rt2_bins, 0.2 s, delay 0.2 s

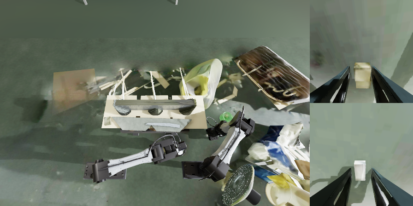R 237 -482 13, 1 1 -100, -99 -15 -1, 45. L 117 -128 14, 2 1 -100, -99 12 -2, 49. Camera 57 -2 1138, 41 0 -91, -1 -100 0

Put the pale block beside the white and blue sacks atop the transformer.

0 128 128 128 128 128 128 255 129 126 128 126 128 128 255
